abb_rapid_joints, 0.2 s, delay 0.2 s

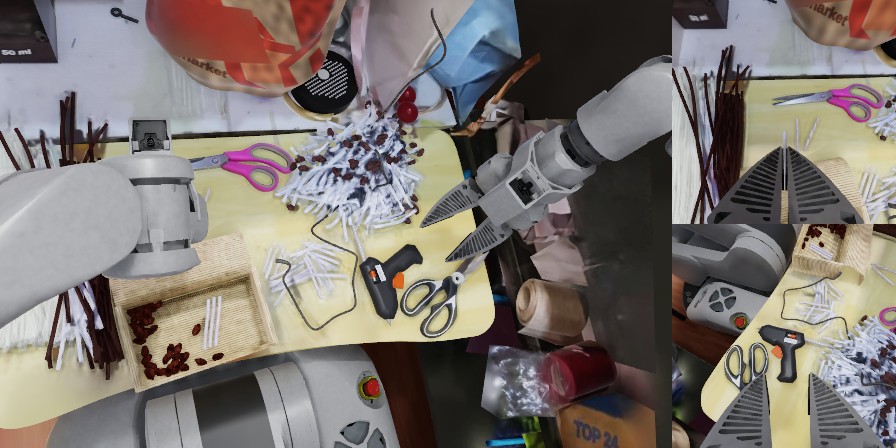R joints 34 -48 -151 -55 45 38 66, 491 -352 112, -14 32 -94, 93 37 -1, 54. L joints -28 19 121 -77 -156 29 47, 607 32 99, 29 -4 -96, -12 -99 0, 3. Camera 388 38 799, 21 -31 -93, -26 -93 26
T_ROB_R: MoveAbsJ [34.2,-47.7,-150.5,-54.6,45.0,38.0,66.3], vmax, fine, tool0;
T_ROB_R: g_MoveTo 53.7;
T_ROB_L: MoveAbsJ [-27.8,19.2,120.9,-76.8,-156.2,28.7,47.4], vmax, fine, tool0;
T_ROB_L: g_MoveTo 3.2;

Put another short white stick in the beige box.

T_ROB_R: g_MoveTo 55.0;
T_ROB_L: MoveAbsJ [-30.1,23.7,120.6,-94.7,-156.3,19.4,52.6], vmax, fine, tool0;
T_ROB_L: g_MoveTo 0.0;
